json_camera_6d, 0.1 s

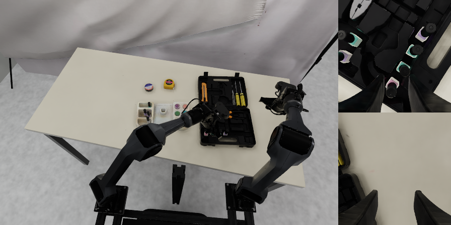R 505 -18 962, 20 20 96, 89 38 -26, 40. L 207 71 969, 33 33 89, 48 75 -45, 25. Camera 962, -2 -51 -86
{"right": {"position": [0.505, -0.018, 0.962], "rotation": [0.416, -0.904, 0.102, 0.888, 0.379, -0.260], "gripper": 0.040}, "left": {"position": [0.207, 0.071, 0.969], "rotation": [0.815, -0.572, -0.092, 0.478, 0.753, -0.453], "gripper": 0.025}}

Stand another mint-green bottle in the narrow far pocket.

{"right": {"position": [0.505, -0.021, 0.965], "rotation": [0.415, -0.905, 0.094, 0.889, 0.382, -0.253], "gripper": 0.040}, "left": {"position": [0.218, 0.074, 0.971], "rotation": [0.818, -0.565, -0.111, 0.461, 0.758, -0.461], "gripper": 0.025}}
